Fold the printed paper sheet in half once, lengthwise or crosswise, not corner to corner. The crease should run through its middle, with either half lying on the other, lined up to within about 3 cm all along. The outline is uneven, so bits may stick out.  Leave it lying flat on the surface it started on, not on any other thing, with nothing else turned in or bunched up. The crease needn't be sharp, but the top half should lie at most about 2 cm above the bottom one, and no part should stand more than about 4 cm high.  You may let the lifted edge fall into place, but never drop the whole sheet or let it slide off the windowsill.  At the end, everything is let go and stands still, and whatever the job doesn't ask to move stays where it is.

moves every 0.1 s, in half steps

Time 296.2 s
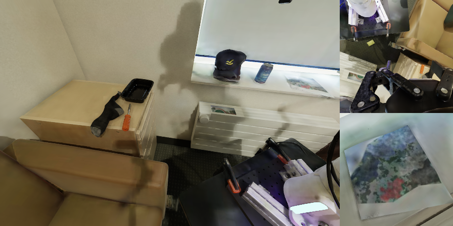C542 R542504329486597480406481472088e618446243

R511504510502500501460
R520508521503502499460
R552520553507504498460
R579530580511506499467
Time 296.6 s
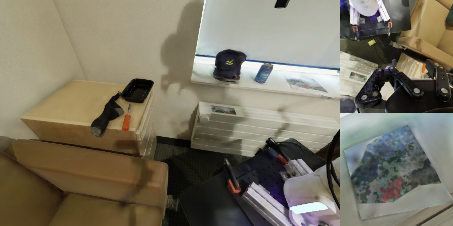C542 R546506332487597481405482473064e618446244

R610542607515508499476
R629550622517508499485
R638556627520508498495
R642558626520508498500
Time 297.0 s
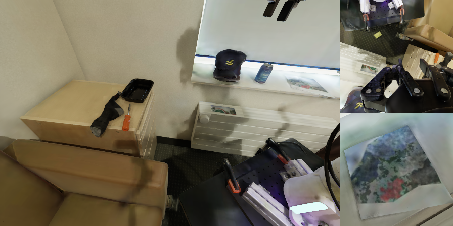C542 R564513350486599490404485478044e617446245

R643558622520508496500
R644558620520508496500
R645560617518508495500
R648560615518508495500
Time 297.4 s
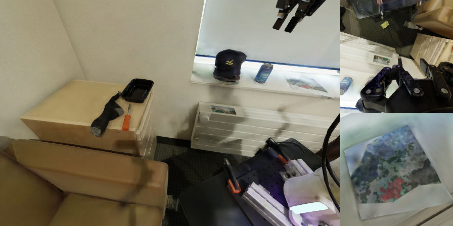C542 R586521368487599501402488482045e615444249

R651562612519508494500
R653564611519508494500
R654566607519508494500
R657566606519508494500
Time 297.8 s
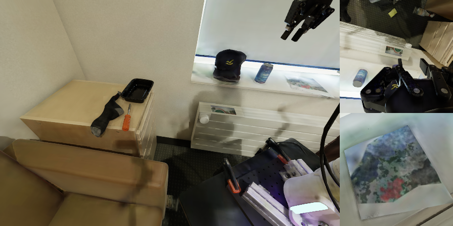C542 R608531384489599512401490487045e613441258

R660566604519508494500
R664564604520508492500
R666564602519508494500
R666564602519510494500
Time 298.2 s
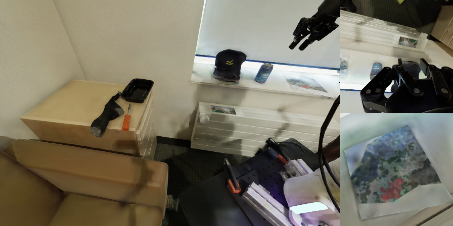C542 R632542397491597523401493492045e612439272

R671566602519510494500
R673568601520510492500
R674570599518508491500
R677572597518508489500
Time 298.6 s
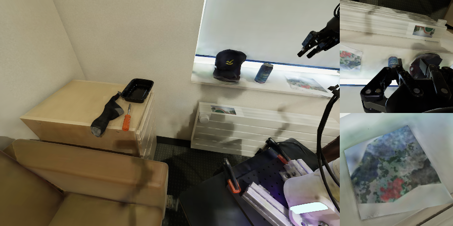C542 R656552408493594534400493498045e610441292

R679572596517508487500
R685576592517510487500
R688580587517510487500
R690584583518508489500
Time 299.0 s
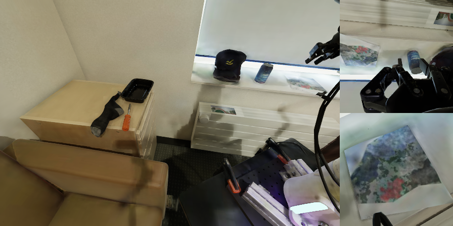C542 R681563418499590543400497505045e610449315

R689584578520508490500
R688584576521508492500
R683582572521508494500
R678580568522506497500
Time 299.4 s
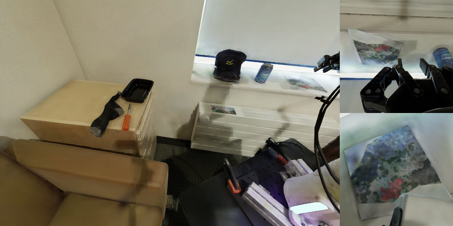C542 R708575424505586551401500511045e622464330

R668574565522506497500
R661570561522506497500
R646562556520504496500
R634556552520504496500
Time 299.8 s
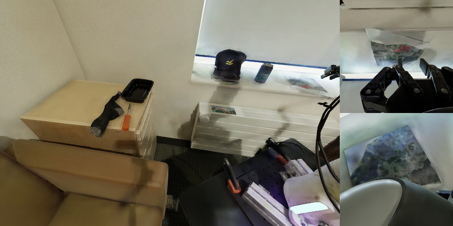C542 R730586428509582557401500516045e635479337

R615546546518502495500
R602538542516502495500
R584528538516500497500
R572522536514500496500
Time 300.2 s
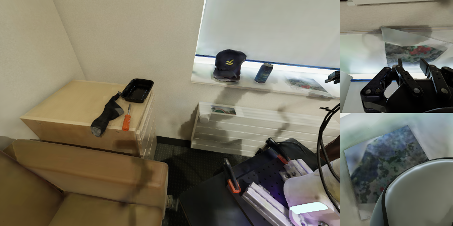C542 R744593430512578561402500519045e644492338

R559514532513498498500
R550510529511498497500
R538504527511498499500
R528500524509498499500
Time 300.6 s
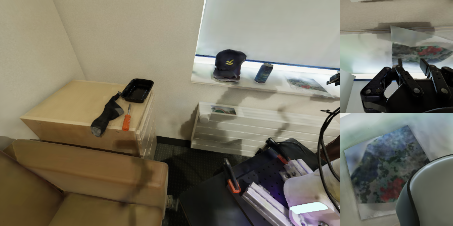C542 R750596431513577563402500520045e648498338

R518496521508498501500
R513494519508498501500
R509492518506500500500
R508492515506500500500
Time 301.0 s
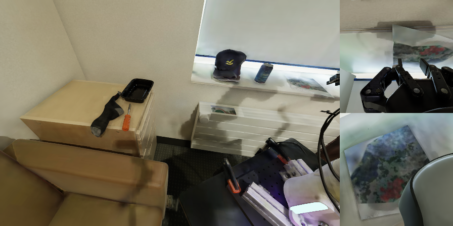C542 R750596432513576563402501519045e649500338

R508492515506500500500
R508492513506500500500
R508492513
R509492511
R509492511
R509492511
R509492511
R509492511
R509494511
R506496506
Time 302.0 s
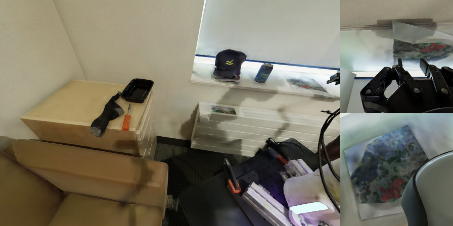C542 R751595433513575565402500520045e649500338

R503500505
hold
hold
hold
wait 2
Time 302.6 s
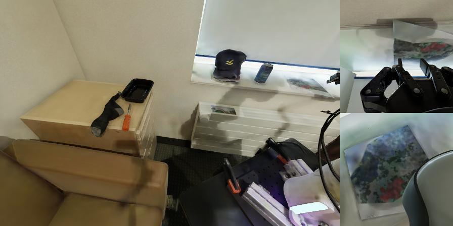C542 R751595434513575565402500520045e650501338

hold
hold
R506504500
R510508501502502501500
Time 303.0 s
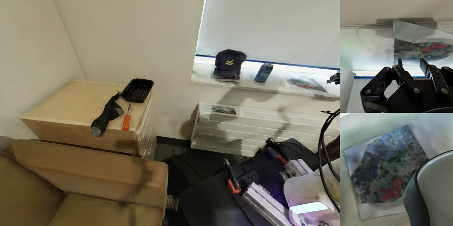C542 R752595434513574565402500520045e650501338

R511512504
R513516504502502501500
R513516506503504499500
R515516507
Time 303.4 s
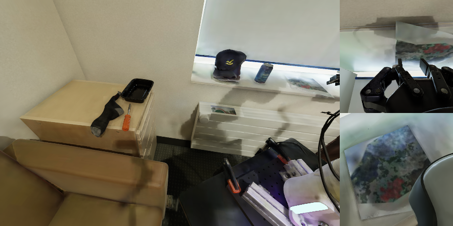C542 R753597434514574566402500520045e651504337

R515514507504504499500
R516514507503506497500
R519514506503506497500
R519514506503506497500
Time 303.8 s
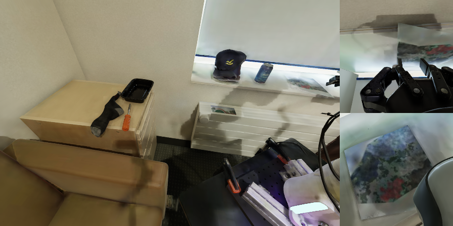C542 R755599435514573567402499522045e652507337

R518512508503506497500
R519514506503506497500
R519514506503506497500
R518514508503506497500
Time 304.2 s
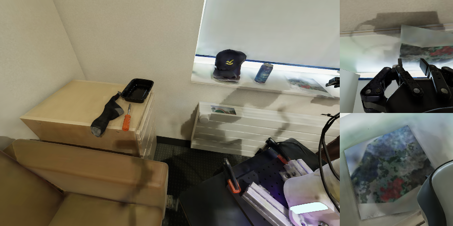C542 R757602435516571568403499523045e654511337

R518514508501506496500
R518514508501506496500
R518514508503506497500
R518514508503508499500
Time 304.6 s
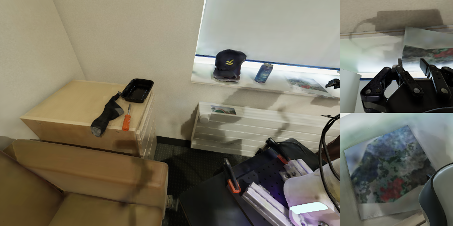C542 R759604436517570569403500524045e655515336

R520514509503508499500
R520514509503508499500
R520514511503508499500
R516514509503508499500
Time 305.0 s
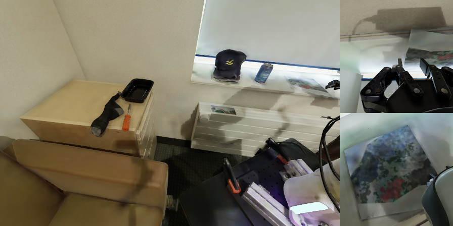C542 R761606436518569570403500525045e656519335

R512516508503508499500
R508516507502506501500
R506514506500506500500
R504514506
